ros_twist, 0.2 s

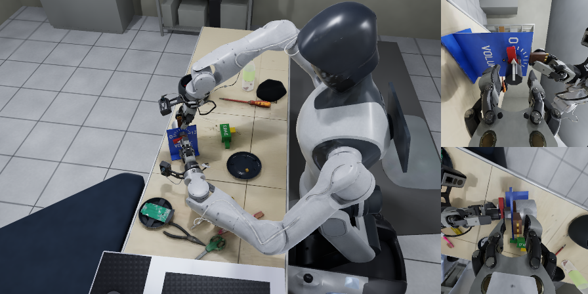R 576 -63 181, 36 11 -92, 38 -92 4, 40. L 553 -3 127, 40 -92 2, -1 2 100, 54. Camera 291 835 1122, 9 -64 -76, -99 -15 1

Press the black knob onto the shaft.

right_twist: {linear: {x: -0.042, y: -0.011, z: 0.092}, angular: {x: 0.00, y: 0.00, z: 0.00}}
right_gripper: {position: 0.040}
left_twist: {linear: {x: -0.042, y: 0.095, z: -0.005}, angular: {x: 0.00, y: 0.00, z: 0.00}}
left_gripper: {position: 0.055}
